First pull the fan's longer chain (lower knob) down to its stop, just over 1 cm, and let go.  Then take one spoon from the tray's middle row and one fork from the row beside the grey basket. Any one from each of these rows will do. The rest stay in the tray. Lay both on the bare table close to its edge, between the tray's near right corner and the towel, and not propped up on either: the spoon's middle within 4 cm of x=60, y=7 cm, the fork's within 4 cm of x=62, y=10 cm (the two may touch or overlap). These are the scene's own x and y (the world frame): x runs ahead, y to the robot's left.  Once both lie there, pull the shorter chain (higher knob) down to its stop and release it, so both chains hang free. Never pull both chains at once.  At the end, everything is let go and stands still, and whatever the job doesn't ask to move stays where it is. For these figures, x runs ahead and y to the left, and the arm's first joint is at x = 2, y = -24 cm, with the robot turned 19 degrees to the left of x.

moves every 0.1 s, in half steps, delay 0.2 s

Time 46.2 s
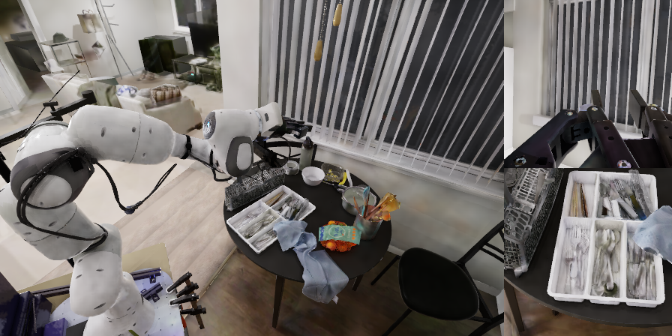C538 R548608442579534552444504583033e410572351

R511708614477488534500e613540558
R494748626475488537500e627558570
R474786623469488542500e637578579
R482722592476492531500e604566562
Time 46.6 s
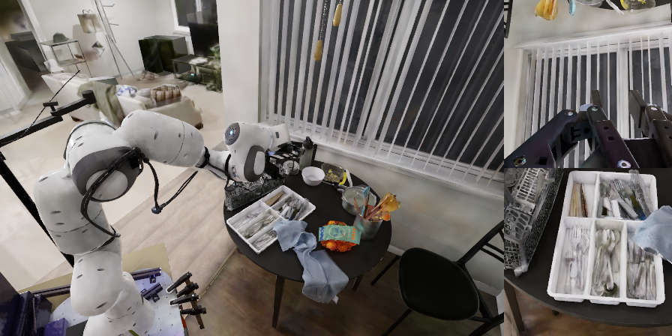C538 R548643459566555551438502578033e427577360

R465752594475492533500e614586571
R444780587471492534500e617606578
R457716566475496525500e588586561
R439740565475496527500e591606567
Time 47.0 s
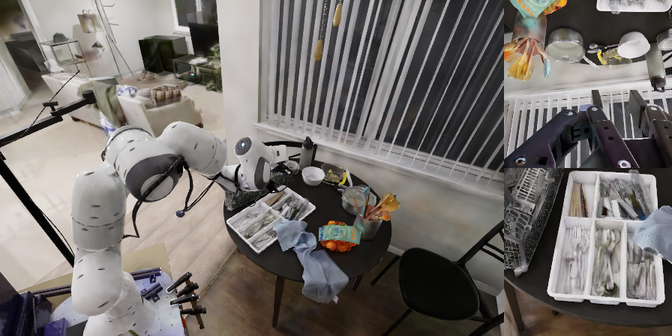C538 R540683471550574545433500574033e442587369

R425756554473496526500e586624570
R443694540477498519500e563598554
R427710536477498519500e562614558
R419718528475498517500e556624557
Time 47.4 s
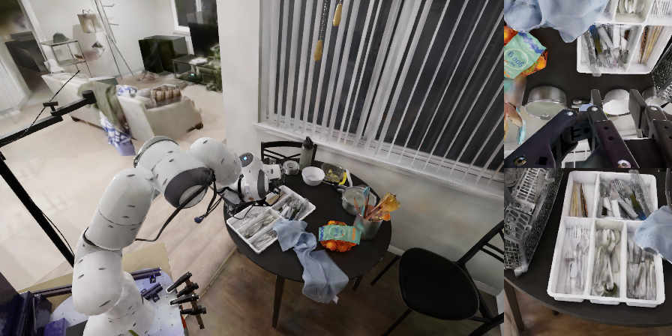C538 R525723479533587537430497572033e455603378

R403732520473498516500e552636558
R398730514476498515500e544642556
R405708508479500511500e535636550
R425672502484502508500e523620541
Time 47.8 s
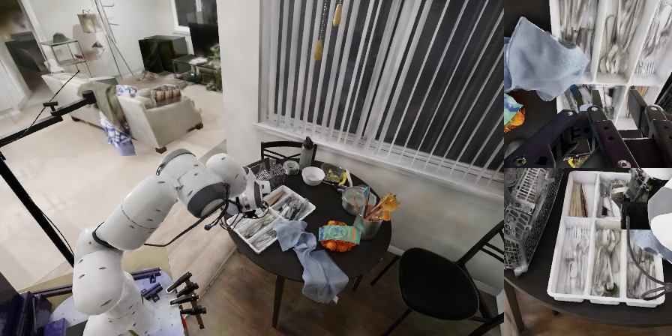C538 R509751481523593528429497570033e462617383

R450630502487502503500e513594532
R477586501490502498500e506566524
R498548501491502494500e500538518
R510524502492502492500
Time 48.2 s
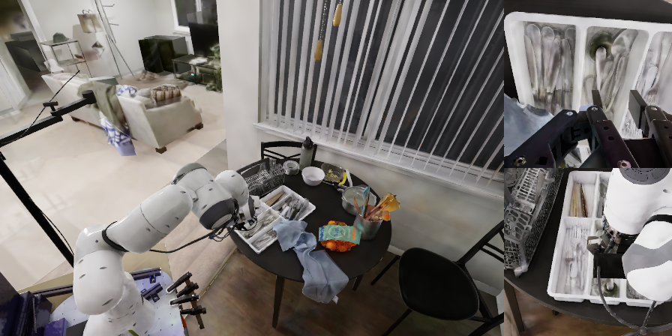C538 R497773480516596523429495570033e466631388

R514512501494502490500
R513508499494500490500
R509512496494500492500
R508512494494500492500
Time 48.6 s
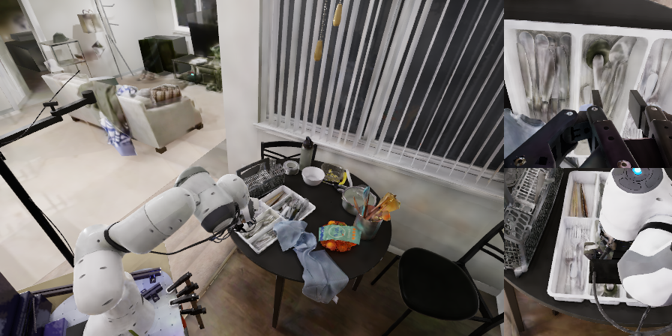C538 R497774481516596522429496571033e466634388

R505512495493500494500
R505510497497500495500
R504506499
R505504497
